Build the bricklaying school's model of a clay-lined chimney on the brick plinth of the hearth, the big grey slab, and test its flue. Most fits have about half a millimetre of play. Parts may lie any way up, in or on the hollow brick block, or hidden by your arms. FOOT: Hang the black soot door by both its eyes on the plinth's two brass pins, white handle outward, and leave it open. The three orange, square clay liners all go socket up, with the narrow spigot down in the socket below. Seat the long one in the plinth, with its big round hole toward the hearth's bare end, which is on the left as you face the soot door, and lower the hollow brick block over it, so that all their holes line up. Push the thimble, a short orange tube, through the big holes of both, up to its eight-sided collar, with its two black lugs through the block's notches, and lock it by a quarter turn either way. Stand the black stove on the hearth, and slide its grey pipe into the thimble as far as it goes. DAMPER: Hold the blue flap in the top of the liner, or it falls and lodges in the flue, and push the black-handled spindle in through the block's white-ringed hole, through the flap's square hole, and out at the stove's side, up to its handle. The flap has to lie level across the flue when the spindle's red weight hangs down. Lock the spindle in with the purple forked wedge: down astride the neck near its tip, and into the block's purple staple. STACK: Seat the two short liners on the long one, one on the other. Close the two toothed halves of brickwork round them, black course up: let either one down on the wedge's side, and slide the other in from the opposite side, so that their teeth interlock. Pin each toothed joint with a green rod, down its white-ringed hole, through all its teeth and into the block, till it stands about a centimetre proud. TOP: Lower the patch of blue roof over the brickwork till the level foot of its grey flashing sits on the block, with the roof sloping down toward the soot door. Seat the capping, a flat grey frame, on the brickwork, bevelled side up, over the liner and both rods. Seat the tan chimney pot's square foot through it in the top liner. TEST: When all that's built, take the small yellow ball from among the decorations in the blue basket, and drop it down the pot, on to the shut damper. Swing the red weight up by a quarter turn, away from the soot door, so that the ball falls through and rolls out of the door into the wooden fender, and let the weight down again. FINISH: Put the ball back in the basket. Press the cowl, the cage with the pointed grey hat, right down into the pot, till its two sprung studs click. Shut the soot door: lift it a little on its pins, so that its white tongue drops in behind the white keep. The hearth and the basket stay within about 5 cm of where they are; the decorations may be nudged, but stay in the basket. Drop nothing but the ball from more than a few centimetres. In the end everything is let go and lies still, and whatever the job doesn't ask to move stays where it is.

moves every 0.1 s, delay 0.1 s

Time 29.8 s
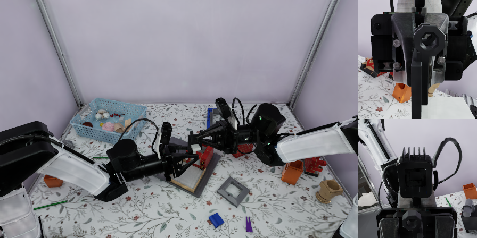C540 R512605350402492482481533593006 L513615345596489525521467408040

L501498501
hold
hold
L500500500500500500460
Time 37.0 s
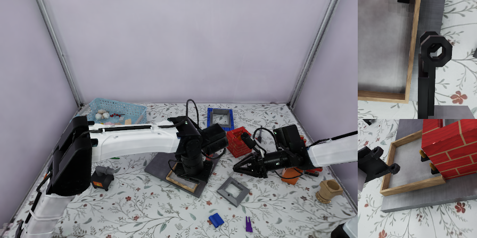C540 R547649357411545512536548580018 L516650345514597518591494460003

L485512507500497509497
L484512508500497509497
L483511509500497508497
L483510509500497508497
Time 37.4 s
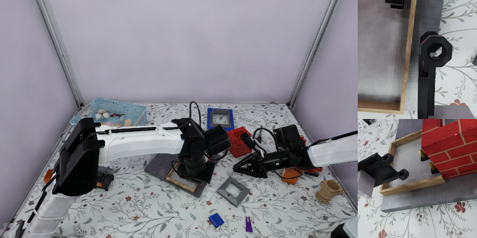C540 R547649357411545512536548580018 L517653346514597518592495460003

L482509509500497508497
L484509508500497508497
L484507507500497508497
L484506506500497508497
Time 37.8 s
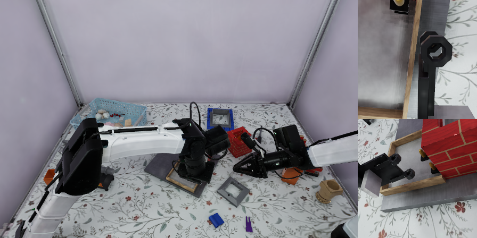C540 R547649357411545512536548580018 L517654347513598518592495461003

L482505505500497508497
L481505505500497508497
L480505504500497508497
L480505504500497508497
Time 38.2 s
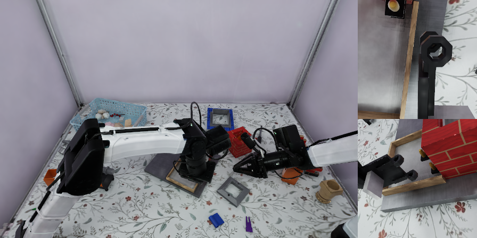C540 R547649357411545512536548580018 L518654348513597518592495461003

L482505504500498507497
L486505501500499506497
L490504499500499504497
L494504497
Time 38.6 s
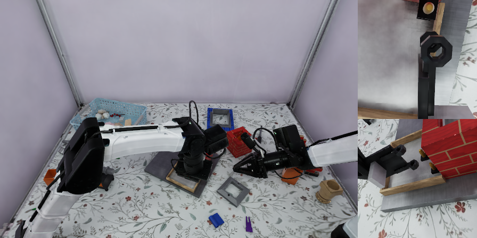C540 R547649357411545512536548580018 L514654350508598519593500463003

L497503497
L499502497
hold
L501500498
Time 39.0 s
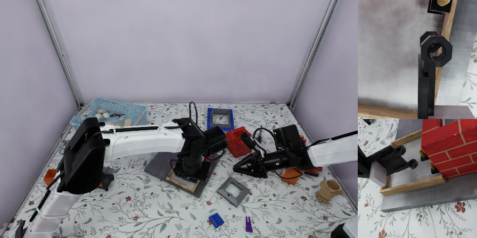C540 R547649357411545512536548580018 L513655349506598519593502463003

L502499499
L502499499
L503498500
L503498500
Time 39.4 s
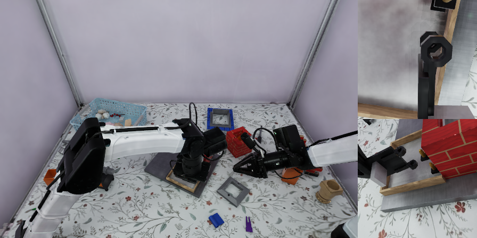C540 R547649357411545512536548580018 L512656349505598519593502463003

L503498500
L502498500
L502498500
L502498501500501500497
L502498502
L503498505
L505498508
L505500506
L503503507
L501505507
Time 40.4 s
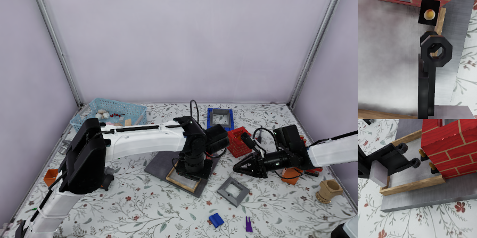C540 R547649357412545512536548580018 L515654350507598520593500463003

L502504509499501502497
L502503510
L501502510500501501497
L499501508
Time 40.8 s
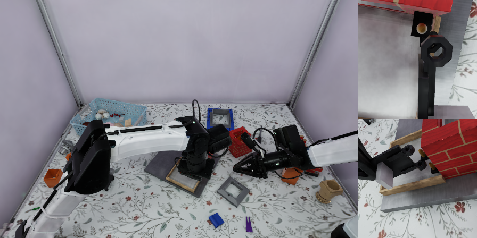C540 R547649357412545512536548580018 L516655352507598520593500464003

L498502506
L498502505
L498502505
L498502505
L498502505
L498502504
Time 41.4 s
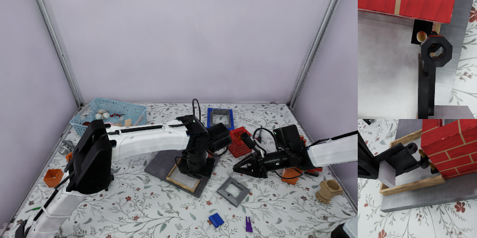C540 R547649357412545512536548580018 L517655353507598520593500464003

L498502502
L498501500
hold
hold
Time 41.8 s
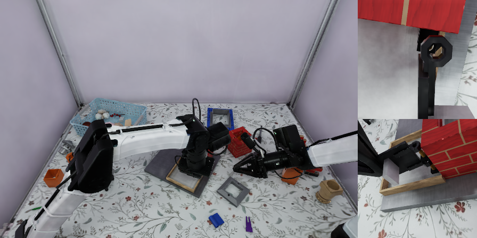C540 R547649357412545512536548580018 L516656353506598519593502463003

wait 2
L501504501
L501509501
L501512501
L501516501
L500515501
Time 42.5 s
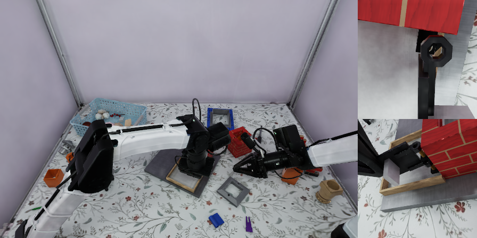C540 R547649357412545512536548580018 L516656354507598520593501463003

L499513500
L499513500
L499513500
L499513500
L499513500
L499513500
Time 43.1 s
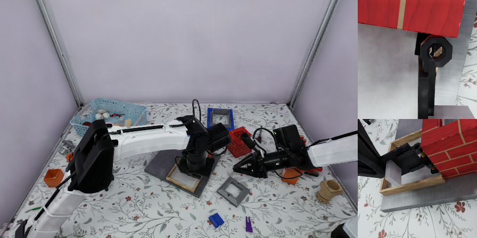C540 R547649357412545512536548580018 L516656354507598520593501463003

L499513500
L499513500
L499513500
L499512500
L499512500
L499512500
L499512500
L499512500
L497512499
L496511498498500502497
L495508498
L495505498498500502497
L496501498
